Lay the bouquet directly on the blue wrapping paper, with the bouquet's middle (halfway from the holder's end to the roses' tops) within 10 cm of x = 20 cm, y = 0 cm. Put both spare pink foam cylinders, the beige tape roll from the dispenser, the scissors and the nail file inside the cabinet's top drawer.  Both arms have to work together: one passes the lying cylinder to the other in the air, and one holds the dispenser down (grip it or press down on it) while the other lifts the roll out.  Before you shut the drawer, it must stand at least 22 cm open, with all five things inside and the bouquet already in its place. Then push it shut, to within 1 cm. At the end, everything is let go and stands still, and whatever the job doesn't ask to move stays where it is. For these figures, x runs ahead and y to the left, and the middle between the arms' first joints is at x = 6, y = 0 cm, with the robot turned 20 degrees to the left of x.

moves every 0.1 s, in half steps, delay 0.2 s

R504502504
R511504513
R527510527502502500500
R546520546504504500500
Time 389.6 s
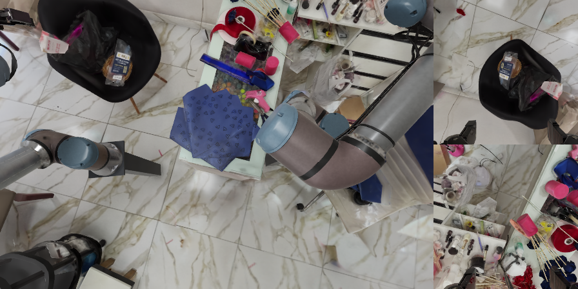C580 R615649398495588548400499490087 L348648371495588548400500491088

R567530565506506500500
R588540582508508500500
R606552597510510500500
R623566608510512500500
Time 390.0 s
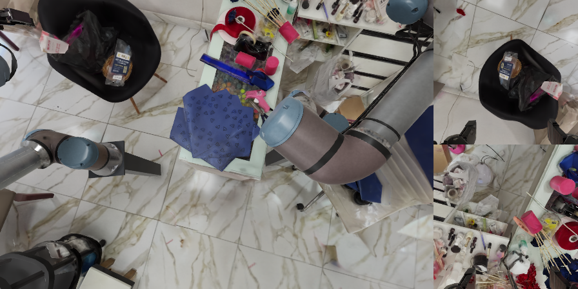C580 R620652404495587549400499492087 L348648371495588548400500491088

R639580615512512501500
R651596617514514501500
R661610618514514501500
R667626614516516499500
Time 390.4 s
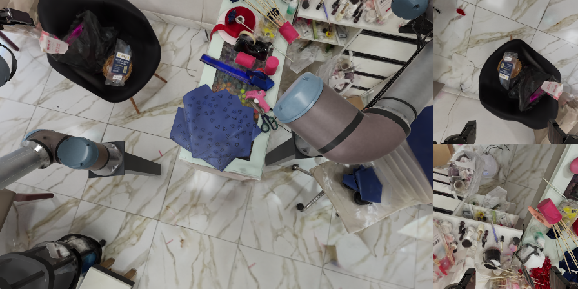C580 R638662419498584554400499497087 L348648371495588548400500491088

R671640606516516499500
R674654596516516499500
R670664584518516499500
R665674570518518499500
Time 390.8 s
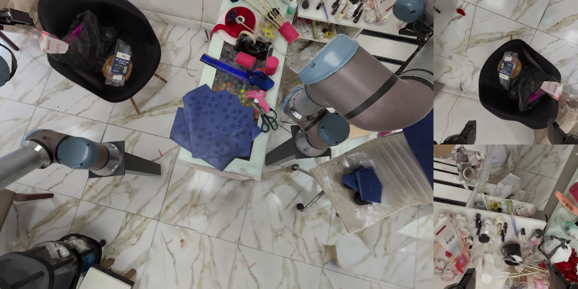C580 R655675431501581559400500502087 L348648371495588548400500491088

R658682555518518499500
R646688541518518499500
R635690524518516499500
R622690510518516497500
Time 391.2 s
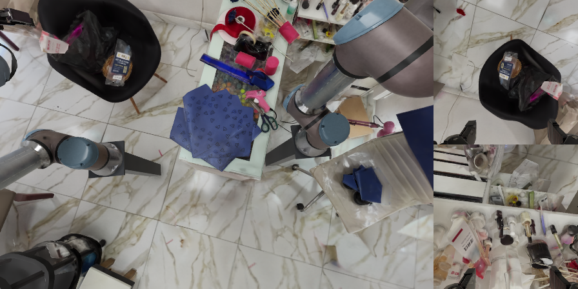C580 R677699441506576565401500510087 L348648371495588548400500491088

R606686497518516497500
R591680484516516497500
R575672474516514497500
R560664467516514497500
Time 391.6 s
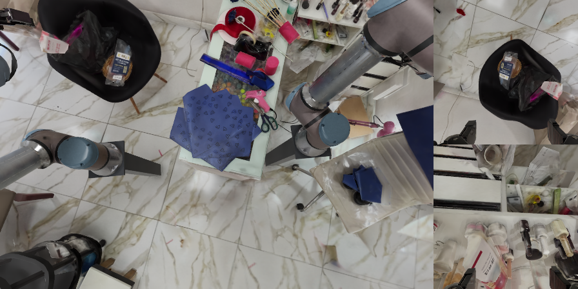C580 R690722441512570570401500517087 L348648371495588548400500491088

R548652460514514497500
R534640458514512497500
R524626455512512497500
R514610455512510497500
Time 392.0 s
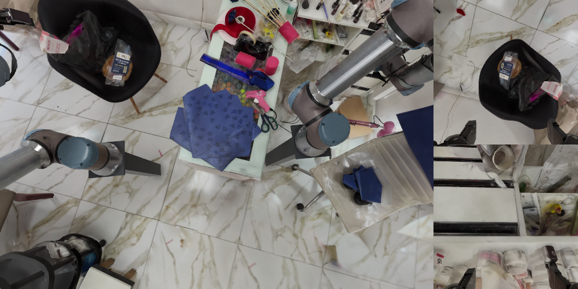C580 R696738438516566573402500521087 L348648371495588548400500491088

R508596456510510498500
R504580460510508498500
R500566464508506498500
R499552472506506498500
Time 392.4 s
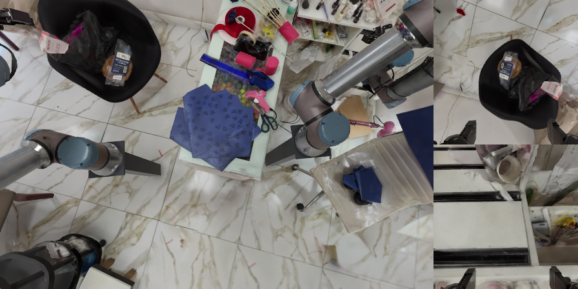C580 R698752433520563575403500525087 L348648371495588548400500491088

R499536478
R501522486
R500512490
R502506494
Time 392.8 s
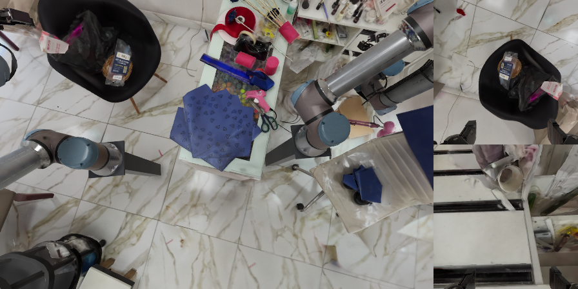C580 R698757430522560577404500527087 L348648371495588548400500491088

R502504496
R502502498
hold
hold
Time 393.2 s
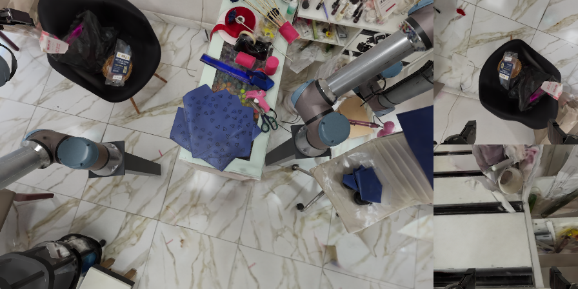C580 R698758429522560577404500528087 L348648371495588548400500491088

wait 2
R507514520
R521544567
R529574615
R522582631
R515566607
R505544574
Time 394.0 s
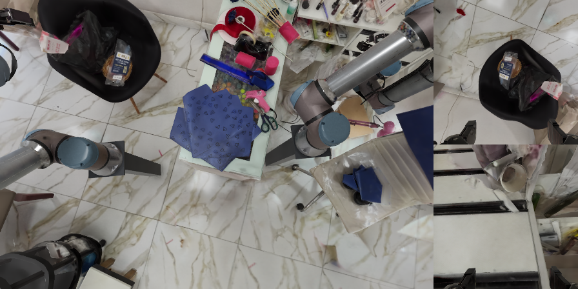C580 R701764437523560576404500529087 L348648371495588548400500491088

R498524542
R495512524
R493506514
R494504508
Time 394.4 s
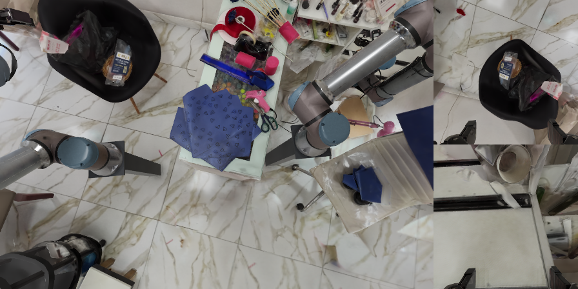C580 R702769445523560576404500529087 L348648371495588548400500491088

R494502506
R496500502
hold
hold
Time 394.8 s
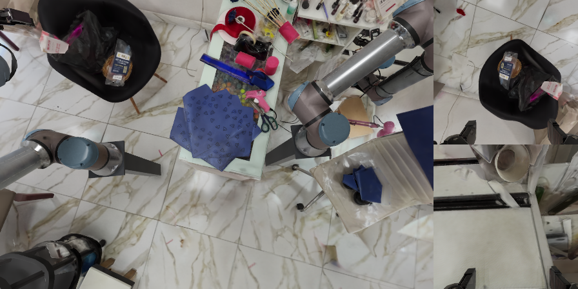C580 R702769446522560577404500528087 L348648371495588548400500491088

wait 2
R504502508
R507504516
R507506520
R507510520
R505510518
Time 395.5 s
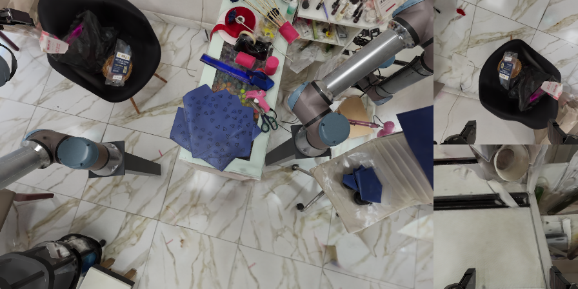C580 R702769447522560577404500528087 L348648371495588548400500491088

R505510516
R503508512
R502506508
R504504504
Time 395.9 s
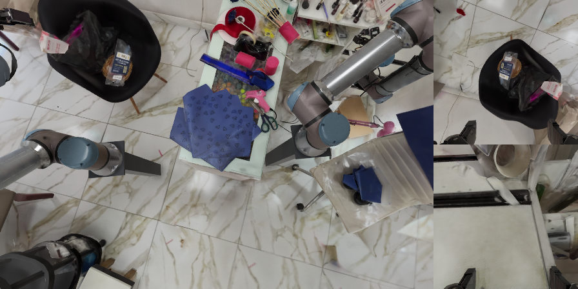C580 R703770449522560577404500528087 L348648371495588548400500491088

R506504500
R508502500
R510502498
R510502496
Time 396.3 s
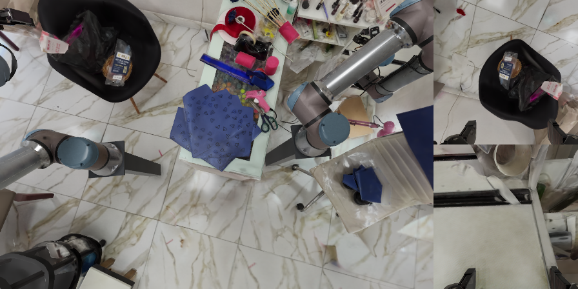C580 R703771450522560577404500528087 L348648371495588548400500491088

R512502497
R512502495
R512500495
R509500486
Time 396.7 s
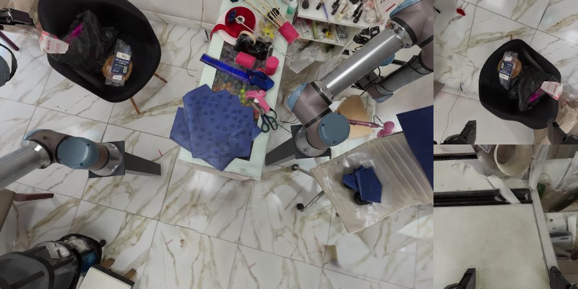C580 R703771450522560577404500528087 L348648371495588548400500491088

R505500480
R501500474
R501498470
R499498470
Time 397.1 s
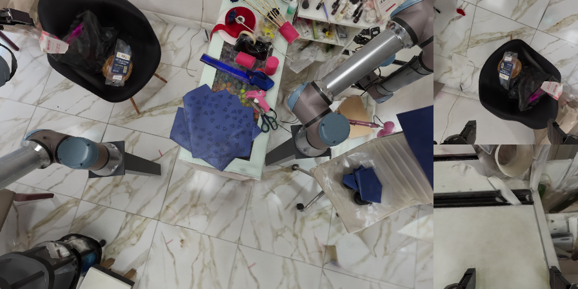C580 R703771449522561577404500528087 L348648371495588548400500491088

R501496472
R501496472
R501496474
R503496476
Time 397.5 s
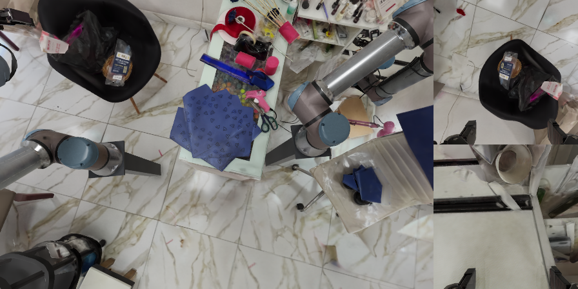C580 R702772446522561577404500528087 L348648371495588548400500491088

R503496480
R503496482
R503496482
R505496484
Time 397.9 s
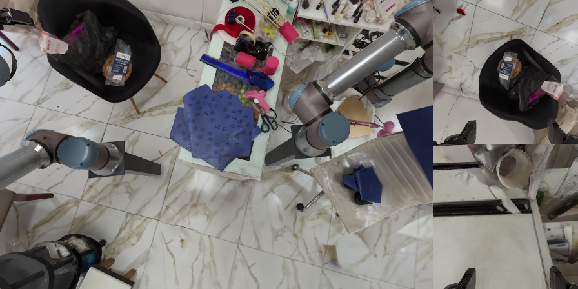C580 R702772444522561577404500528087 L348648371495588548400500491088

R505496484
R505496486
R505496486
R505496488
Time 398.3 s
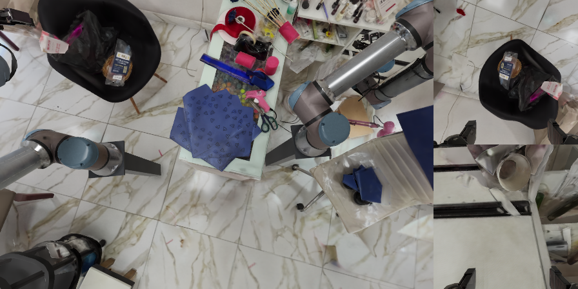C580 R702772442522561577404500528087 L348648371495588548400500491088

R505496488
R505496488
R505496488
R505496488
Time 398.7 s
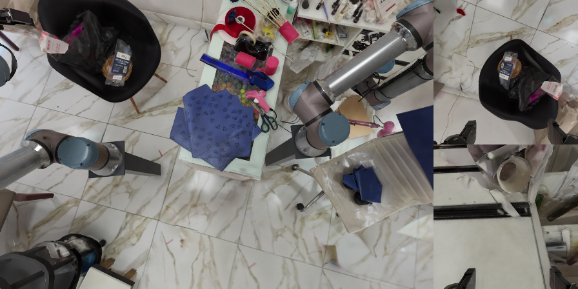C580 R701772441522561577404500528087 L348648371495588548400500491088

R505496488
R505496488
R505496488
R504496490
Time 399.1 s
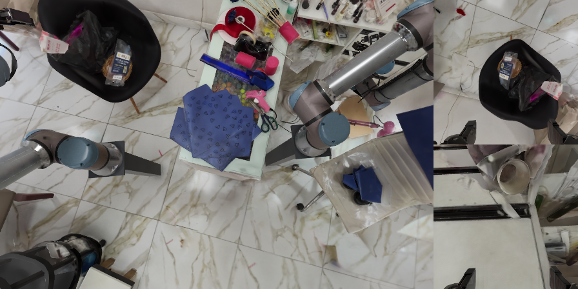C580 R701771440522561577404500528087 L348648371495588548400500491088

R506496492
R506496494
R506496494
R506496496
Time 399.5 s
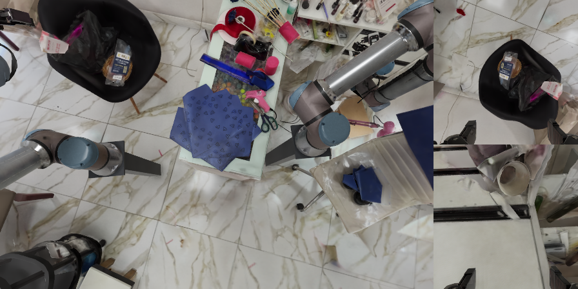C580 R701771439522561577404500528087 L348648371495588548400500491088

R504498496
R504498498
hold
hold
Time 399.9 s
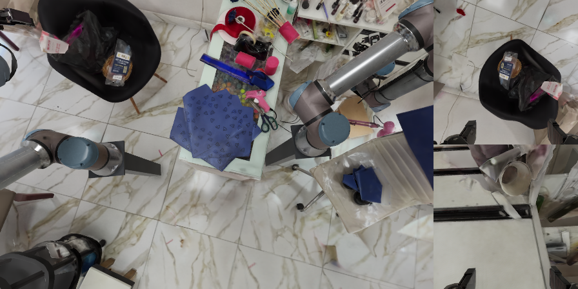C580 R702771439522560577404500528087 L348648371495588548400500491088

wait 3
R499500514
R499500526
R498500536
R496500546
R496500548
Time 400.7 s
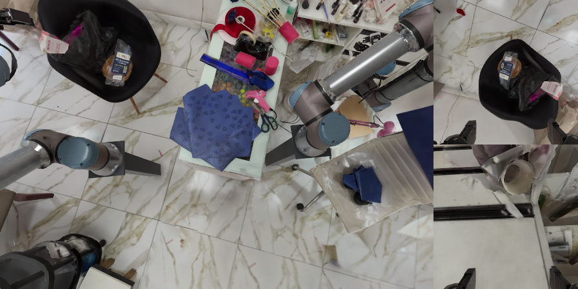C580 R703771440523560577404500528087 L348648371495588548400500491088

R496500550
R496502546
R496504538
R496506532
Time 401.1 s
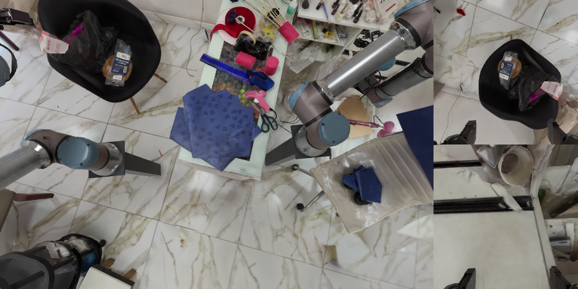C580 R703770446523560577404500528087 L348648371495588548400500491088

R497506524
R497508520
R495508516
R496506510
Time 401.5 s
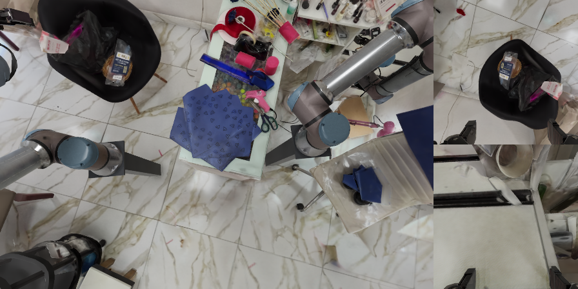C580 R703770449523560577404500528087 L348648371495588548400500491088

R496506506
R500500500
hold
R500500498
R490498500
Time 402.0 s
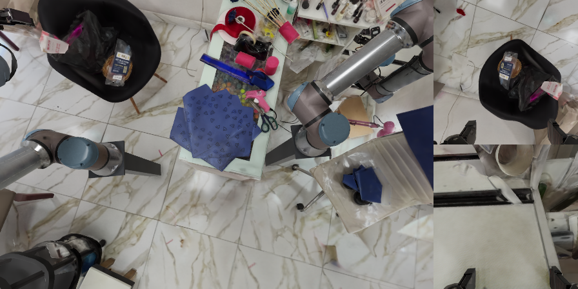C580 R703771450522560577404500528088 L348648371495588548400500491088

R490498500
R490498500
R492498502
R494500502
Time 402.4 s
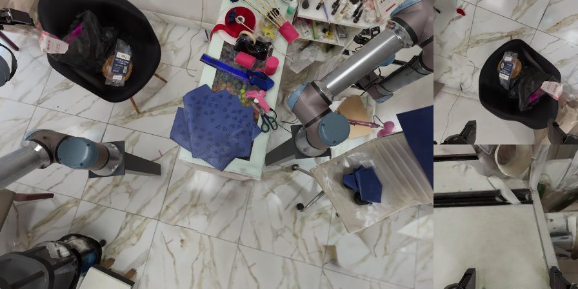C580 R703770449522560576404500528088 L348648371495588548400500491088

R494500504
R494500504
R494500504
R496500502
hold
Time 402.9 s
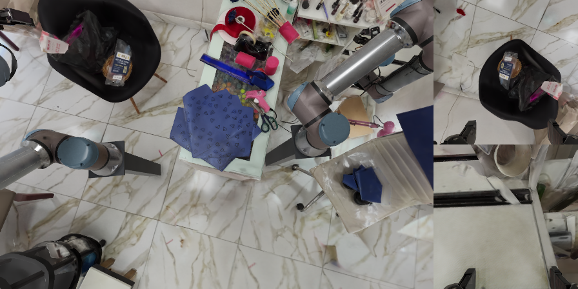C580 R703770450522560577404500528088 L348648371495588548400500491088

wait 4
R500500494
R501500488
R502500490
R504502496
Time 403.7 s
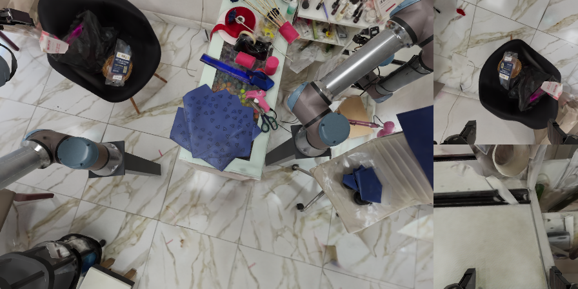C580 R702770450522560577404500528088 L348648371495588548400500491088

R510504500
R510504506
R510506504
R506506502
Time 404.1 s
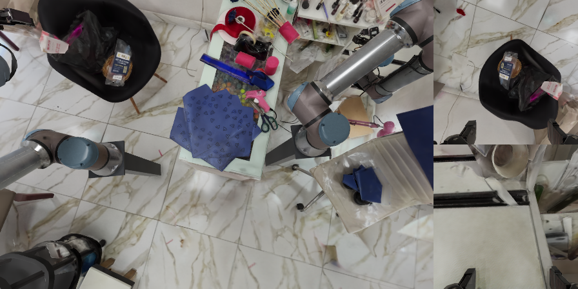C580 R702770449522560577404500528088 L348648371495588548400500491088

R506506500
R506504500
R508504498
R510504498
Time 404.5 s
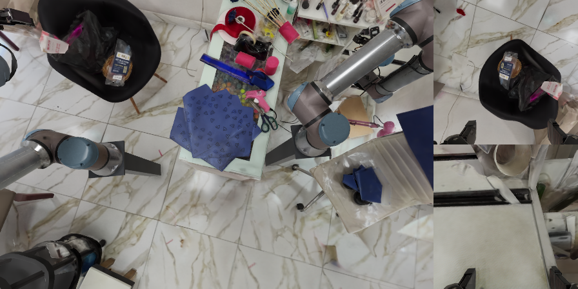C580 R703770450522560577404500528088 L348648371495588548400500491088

R512504497
R512504495
R512504495
R510504494
R507504488
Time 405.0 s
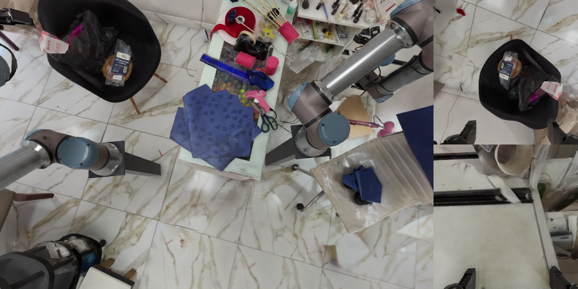C580 R703770450522560577404500528088 L348648371495588548400500491088

R503504480
R501504472
R502504468
R499502470
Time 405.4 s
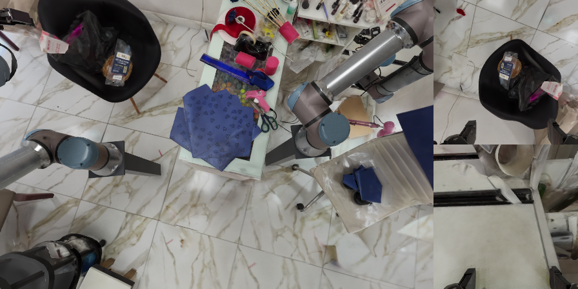C580 R703771448522560577404500528088 L348648371495588548400500491088

R501500472
R501498474
R501498476
R501498478
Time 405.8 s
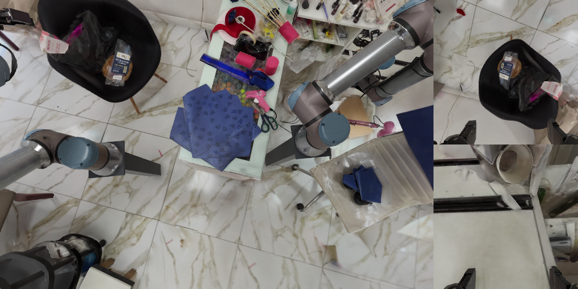C580 R703771445522560577404500528088 L348648371495588548400500491088

R501498480
R501500482
R503500482
R503500484
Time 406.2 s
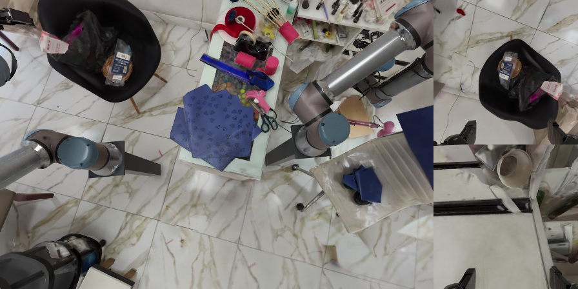C580 R702771443522560577404500528088 L348648371495588548400500491088

R503500486
R503498486
R503498488
R505498488
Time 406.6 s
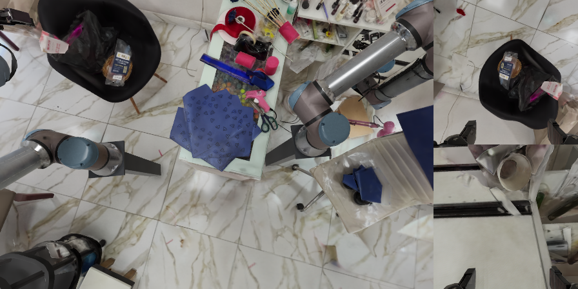C580 R702771442522560577404500528088 L348648371495588548400500491088

R505498488
R505500488
R505500488
R503500488
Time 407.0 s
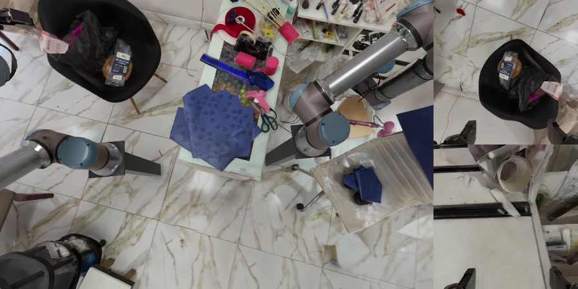C580 R702771441522560577404500528088 L348648371495588548400500491088

R503500488
R503498488
R505498488
R504498490
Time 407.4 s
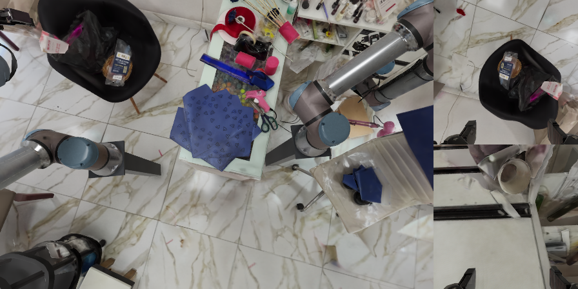C580 R701771440522560577404500528088 L348648371495588548400500491088

R504498492
R504500494
R504500496
R506500496
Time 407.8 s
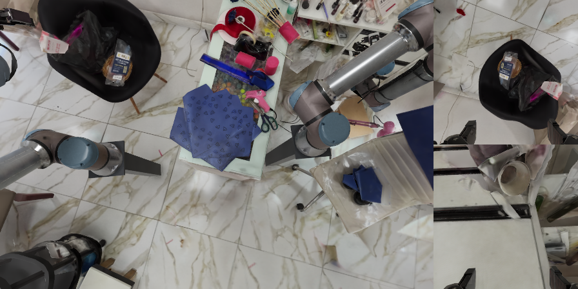C580 R701771439522560577404500528088 L348648371495588548400500491088

R506500496
R504500498
hold
hold
hold
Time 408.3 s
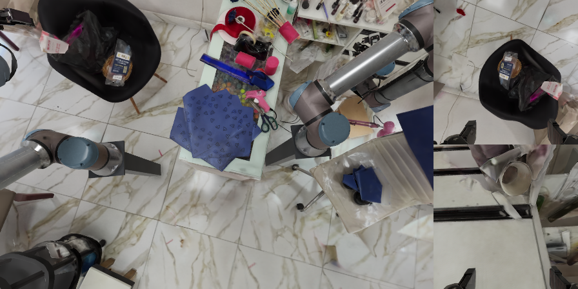C580 R702771439522560577404500528088 L348648371495588548400500491088

hold
R499500512
R501498524
R500498536
R496498546
R496498550
R496500552
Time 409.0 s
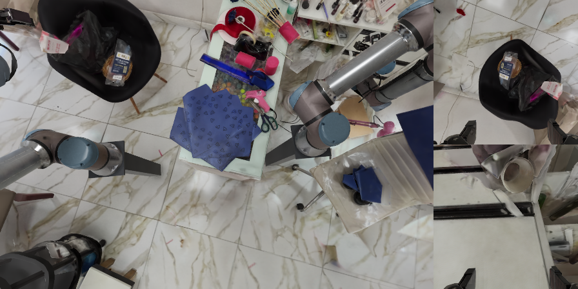C580 R703771441523560577404500528088 L348648371495588548400500491088

R494500548
R494502538
R495504530
R495506524
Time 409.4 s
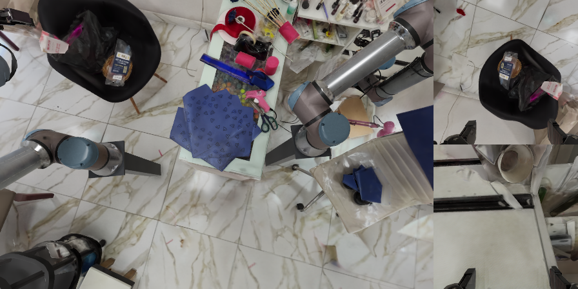C580 R703770447523560577404500528088 L348648371495588548400500491088

R495508520
R495508516
R493506512
R496506508
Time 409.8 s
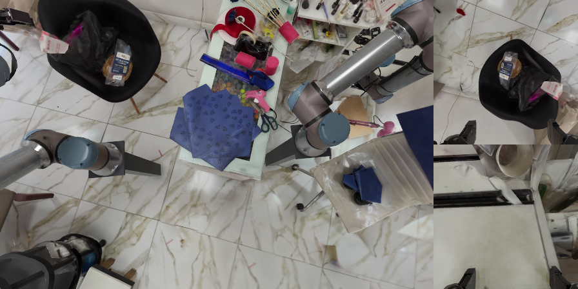C580 R704770449523560577404500528088 L348648371495588548400500491088

R498504504
R502504504
R504504502
R506502502
R510502502
R508502500
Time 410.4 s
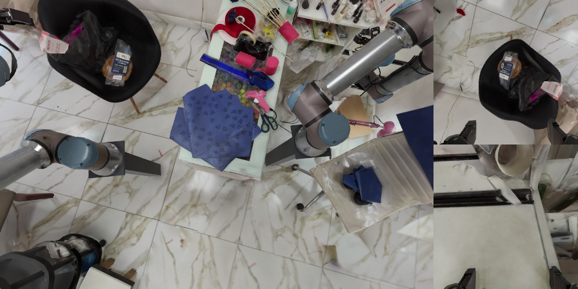C580 R703771450522560577404500528088 L348648371495588548400500491088

R508502500
R506502492
R503502486
R499502482
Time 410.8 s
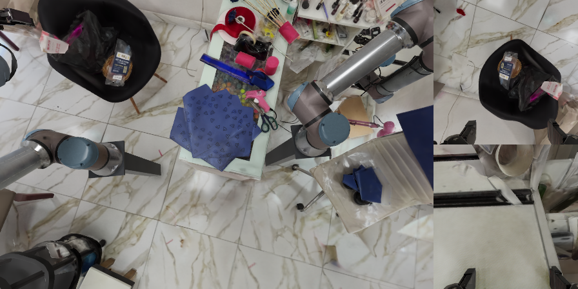C580 R704771449522560577404500528088 L348648371495588548400500491088

R495502476
R493500474
R493500476
R493498478
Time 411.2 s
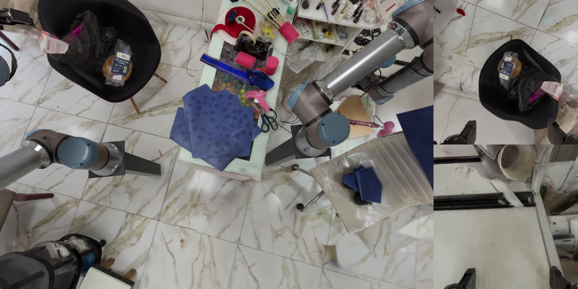C580 R704771447522560576404500528088 L348648371495588548400500491088

R495498478
R495498480
R495498482
R495498484
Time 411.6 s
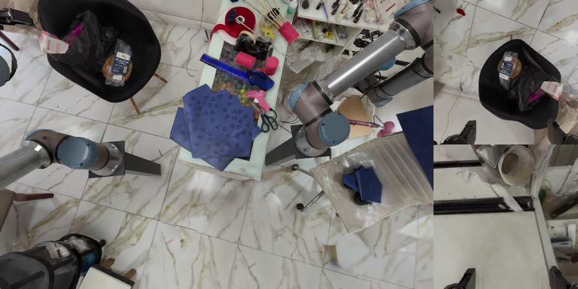C580 R703771444522560576404500528088 L348648371495588548400500491088

R495498486
R497498488
R497498488
R496498490
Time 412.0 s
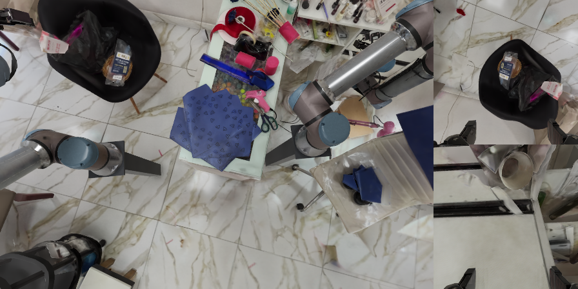C580 R703771442522560576404500528088 L348648371495588548400500491088

R496498490
R496500490
R496500492
R498498492
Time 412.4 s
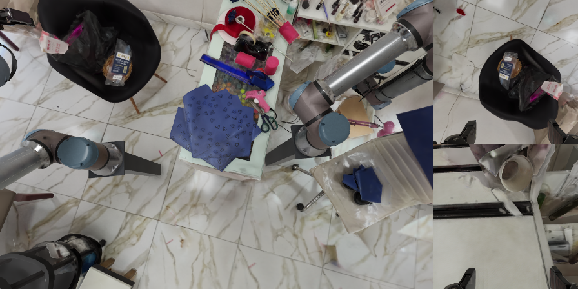C580 R702771441522560576404500528088 L348648371495588548400500491088

R498498492
R498498492
R498498492
R496498492
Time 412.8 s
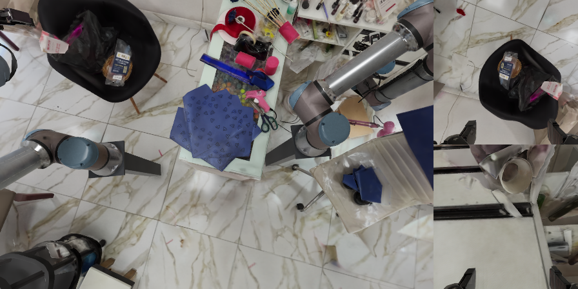C580 R702771440522560576404500528088 L348648371495588548400500491088

R496498492
R496498492
R498498494
R498500496
